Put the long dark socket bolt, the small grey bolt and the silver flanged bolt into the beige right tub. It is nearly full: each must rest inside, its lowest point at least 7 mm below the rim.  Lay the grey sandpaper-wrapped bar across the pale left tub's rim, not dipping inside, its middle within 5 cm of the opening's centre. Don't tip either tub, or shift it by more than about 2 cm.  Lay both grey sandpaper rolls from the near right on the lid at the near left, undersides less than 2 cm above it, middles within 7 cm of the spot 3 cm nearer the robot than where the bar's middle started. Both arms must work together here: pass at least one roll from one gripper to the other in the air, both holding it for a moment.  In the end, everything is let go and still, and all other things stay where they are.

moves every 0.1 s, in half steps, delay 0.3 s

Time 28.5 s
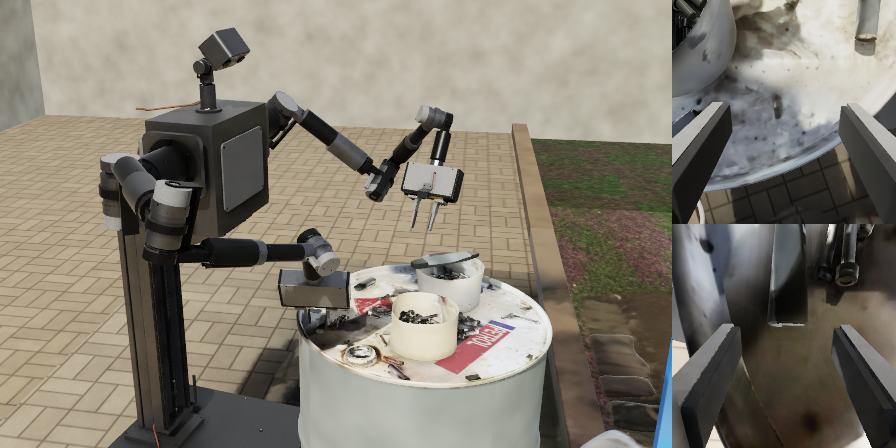C520 R488708644505587550600499491037e426620544 L556680728475586457413500550044e540667823

R497516510
R499508504501500502462
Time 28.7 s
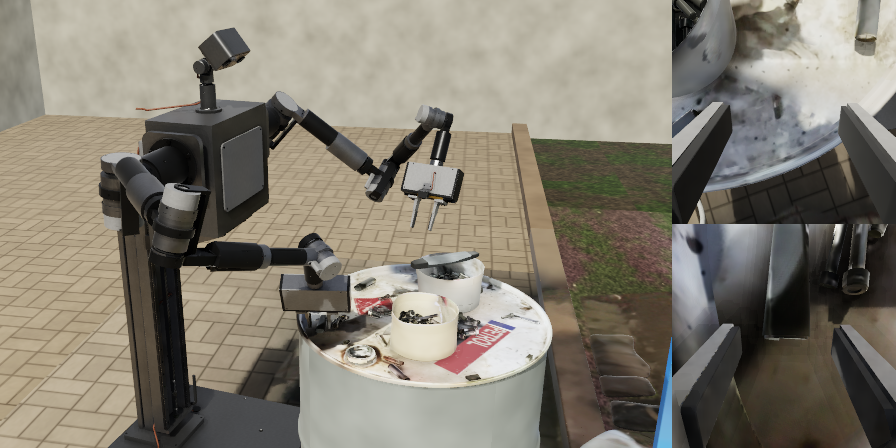C520 R489711646505587549600499493037e428622545 L556680728475586457413500550044e540667823

R501502502501500502462
R500500500500500500478
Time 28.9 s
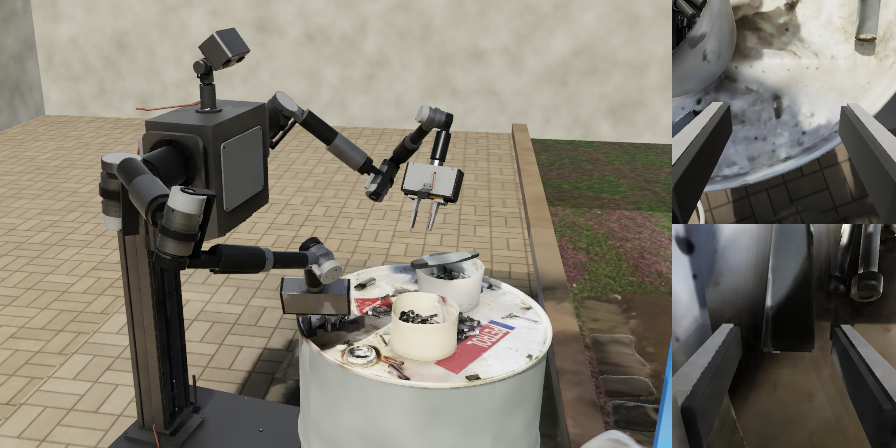C520 R489714648505587549600499493037e430623546 L556680728475586457413500550044e540667823

R498500501500500500478
R500500500500500500478
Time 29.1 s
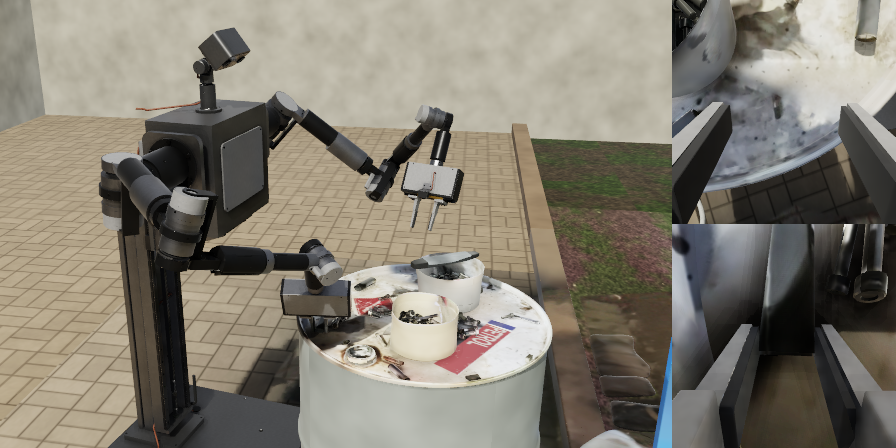C520 R489714648504587550600499492022e430623546 L556680728475586457413500550044e540667823

hold
R500472500 L484502485500502500500
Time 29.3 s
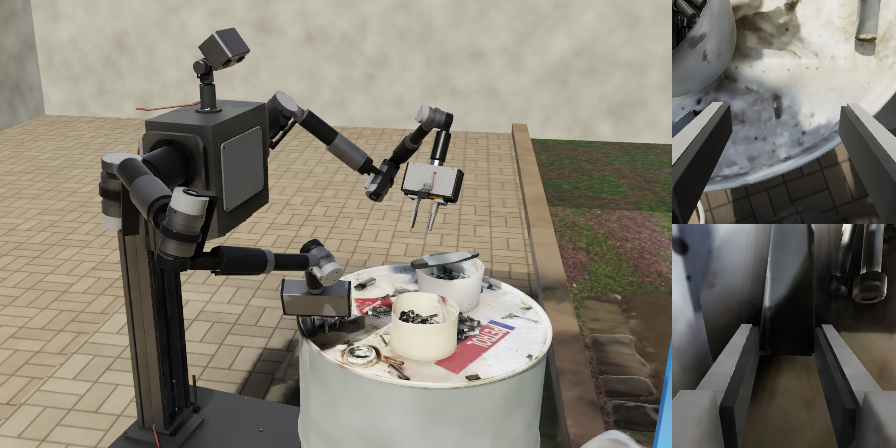C520 R489714648504587550600499492022e430623546 L556680728475586457413500550044e540667823

R500446500 L469504469498504501500
R520424527499510498490 L446510445497508503500
R539414550499522498490 L429514428495510504500
R560438583499538498490 L419514417495512504500
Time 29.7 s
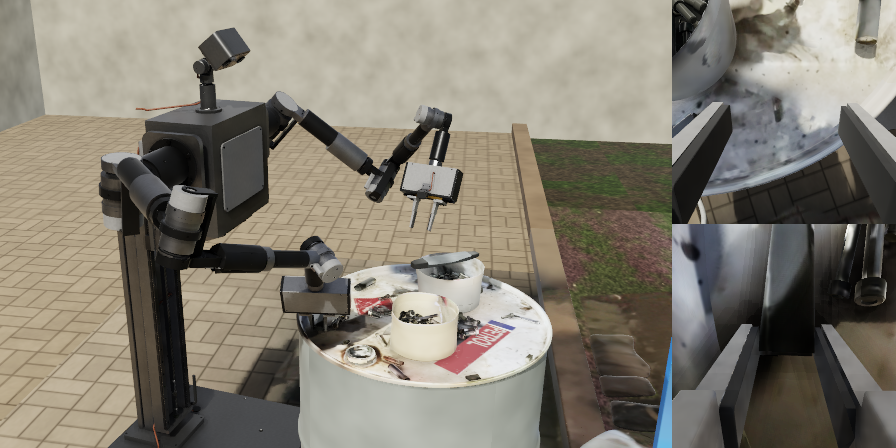C520 R489711648504587550600500493022e430622546 L554680726475586456414500551044e539667822

R574468603499552498490 L416514416495512504500
R568480605499550498490 L422514420495510504500e477530430
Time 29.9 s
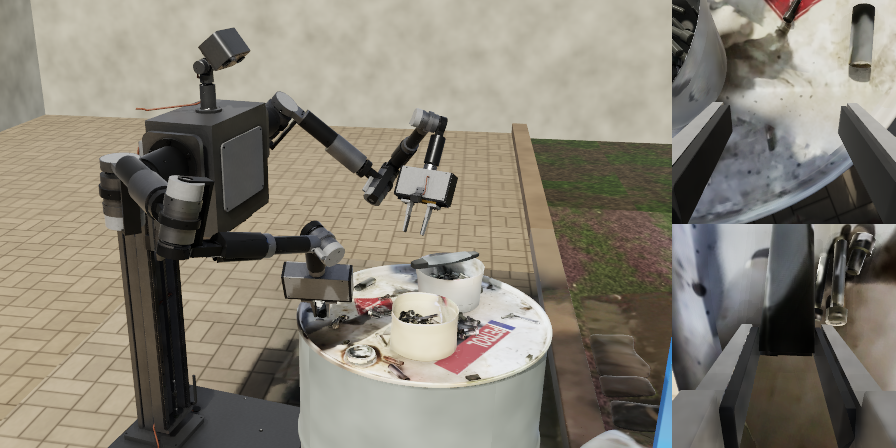C520 R491703651507587549599500486022e432617547 L548681720473585456415500553044e539669818

R566480599499548498490e595422604 L427512427495508504500e474530433
R546484575499534498490e570436587 L447508447497506503500
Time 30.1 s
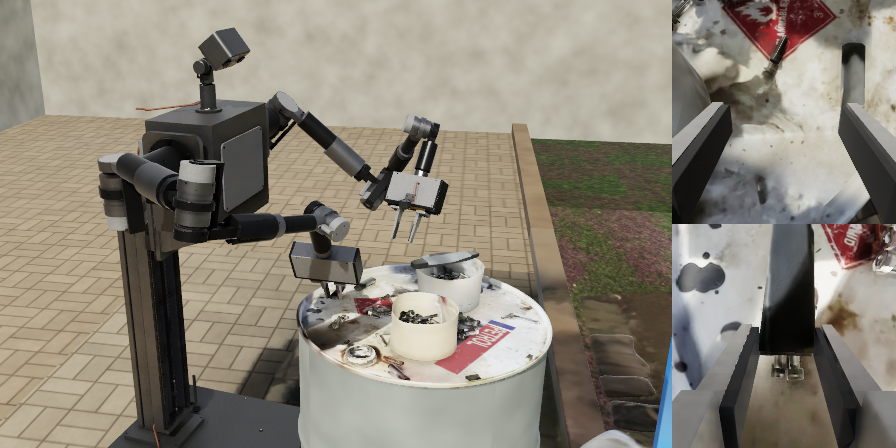C520 R499697661516587547595500467022e439611553 L539683711470584455418500557044e537672811

R529490549497518499490 L466506465499506503500
R515496522498508501490 L484502485
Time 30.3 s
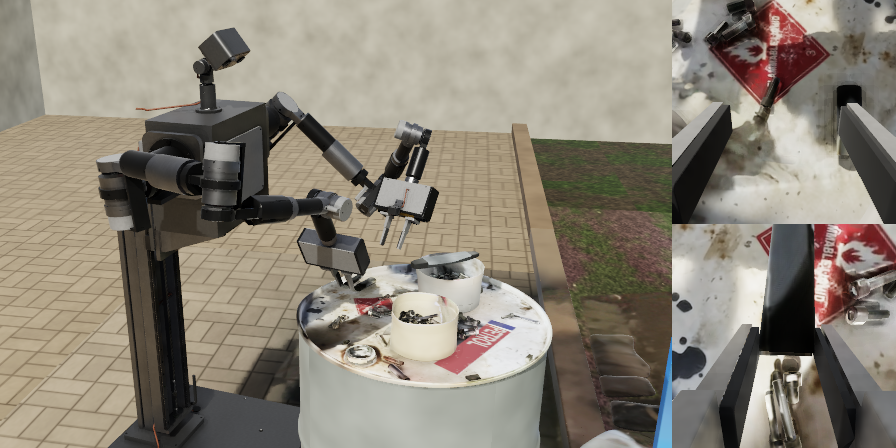C520 R506695672525586543586500449022e449605562 L532684703467583455420500559044e535675804

R503498508 L494500496
hold
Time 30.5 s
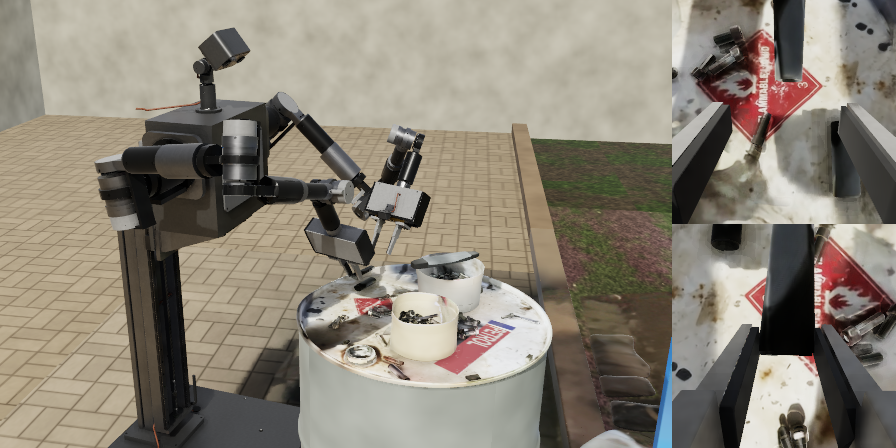C520 R511693679531586540580500440022e456599570 L526685698465582455421500561044e533676800

hold
L493522492
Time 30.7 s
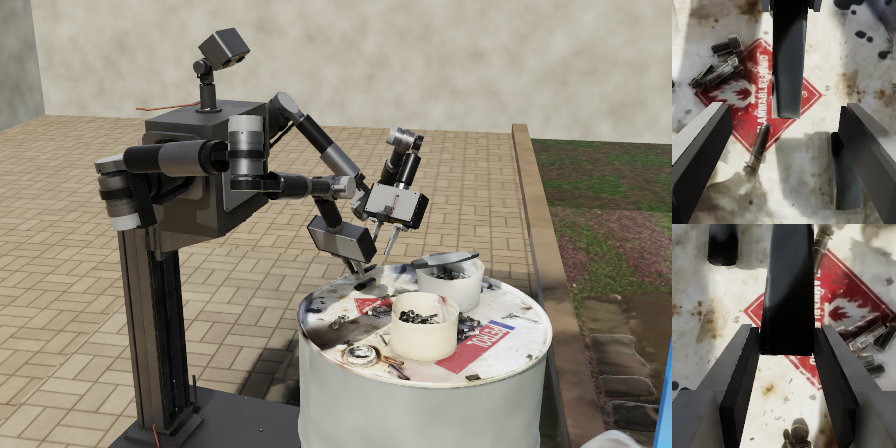C520 R512693681531586539579499439022e458598573 L525685696464582455422500562044e533676799

L484544485498502501500
L482544485
L484536486
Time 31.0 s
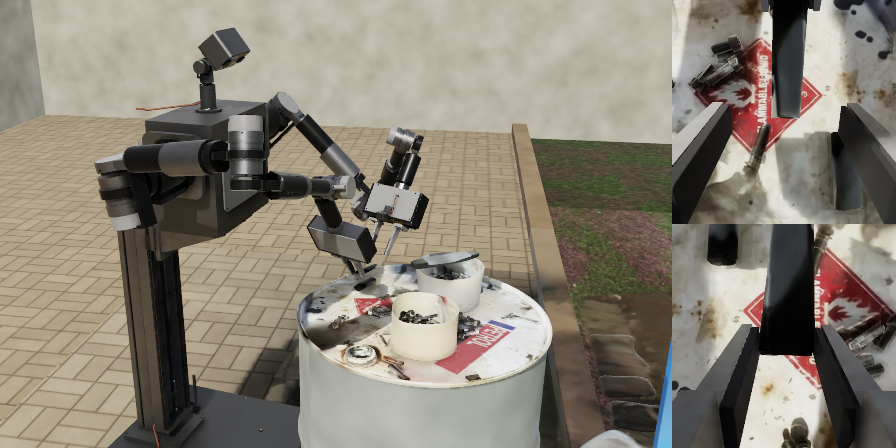C520 R512693681531586539579499439022e458598573 L525686696465582455421500562044e533677799

L493518492500500500460
L497506497500500500460
